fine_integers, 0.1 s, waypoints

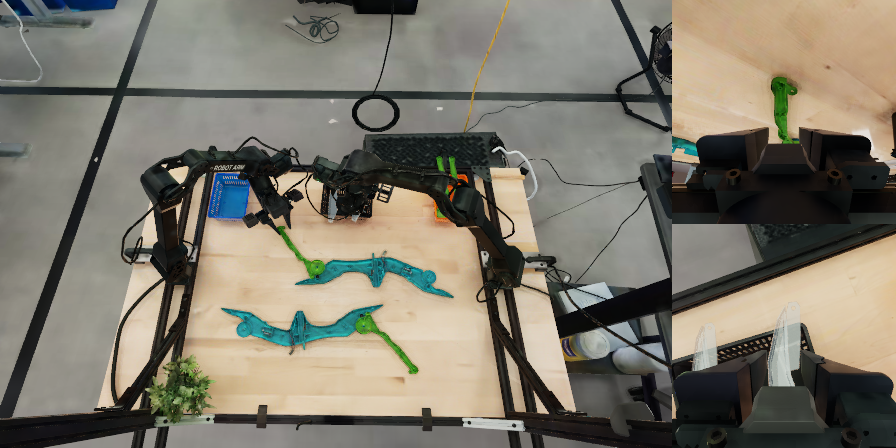R 252 -67 113, 46 -18 -87, -36 -93 1, 26. L 135 167 48, -54 -35 -77, 57 -82 -4, 29. Camera -299 12 1035, 42 0 -91, 1 -100 1
25174,-6701,11292,28922,-5307,7725,2574,13520,16748,4834,26649,8605,-9841,2939

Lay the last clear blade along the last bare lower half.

20769,-7805,11514,29529,-8628,6288,0,14585,15370,5725,26764,11564,-9049,3012
